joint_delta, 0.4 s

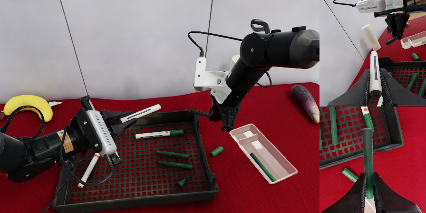R joints 15 113 -80 8 47 -66, 412 -153 122, 21 23 -95, 96 -23 16, 8. L joints -14 114 -41 48 -64 10, 375 57 171, 53 -84 -15, -80 -43 -42, 13. Camera -16 6 570, 73 -4 -69, -8 -100 -3

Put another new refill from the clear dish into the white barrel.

R535526434520516406492 L496491506491511864487
